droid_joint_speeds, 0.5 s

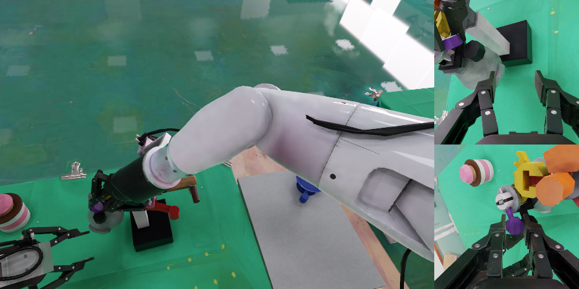R joints 102 -76 -87 53 103 49 -38, 534 101 233, 24 60 -76, -32 -69 -65, 22. L joints -68 37 63 -70 -119 -42 -160, 471 140 174, 40 -63 -67, -90 -12 -43, 49. Camera 220 -48 763, 63 -19 -75, -20 -98 7

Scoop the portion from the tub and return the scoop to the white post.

[0.11, 0.18, 0.00, 0.25, -0.01, 0.06, 0.13, 0.65, 0.24, -0.05, -0.05, -0.12, -0.19, 0.31, -0.29, 0.00]
